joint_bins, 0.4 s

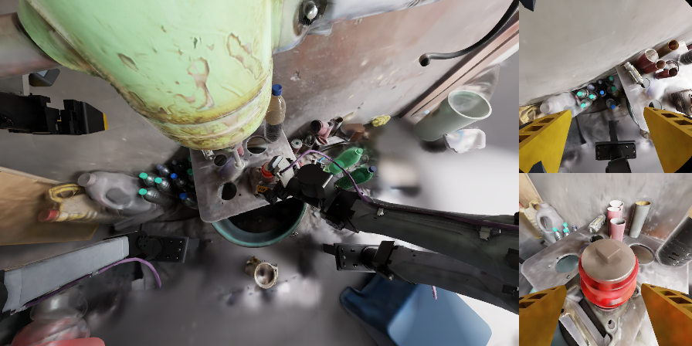R joints 53 90 33 29 -3 -1, 243 -27 96, 49 73 -47, 83 -56 -1, 93. L joints 13 77 98 -82 7 11, 279 404 311, 49 -1 -87, 0 -100 2, 93. Camera 64 -13 569, 37 4 -93, 4 -100 -3

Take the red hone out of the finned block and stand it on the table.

128 128 128 128 127 129 255 128 128 128 128 128 128 255
